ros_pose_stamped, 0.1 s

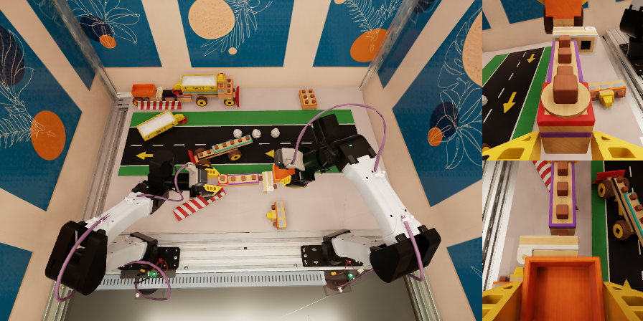R 201 -130 237, 10 69 -72, 98 5 18, 52. L 201 70 173, 8 -97 -21, -98 -5 -18, 31. Camera -166 -1 943, 50 -1 -87, -1 -100 0
right_pose: {position: {x: 0.2007, y: -0.1302, z: 0.2370}, orientation: {x: -0.615, y: -0.695, z: -0.311, w: 0.207}}
right_gripper: {position: 0.0517}
left_pose: {position: {x: 0.2011, y: 0.0703, z: 0.1726}, orientation: {x: 0.523, y: -0.576, z: 0.500, w: 0.380}}
left_gripper: {position: 0.0311}

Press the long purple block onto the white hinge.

right_pose: {position: {x: 0.2004, y: -0.1296, z: 0.2372}, orientation: {x: -0.614, y: -0.695, z: -0.311, w: 0.207}}
right_gripper: {position: 0.0109}
left_pose: {position: {x: 0.2029, y: 0.0653, z: 0.1764}, orientation: {x: 0.521, y: -0.576, z: 0.503, w: 0.379}}
left_gripper: {position: 0.0000}
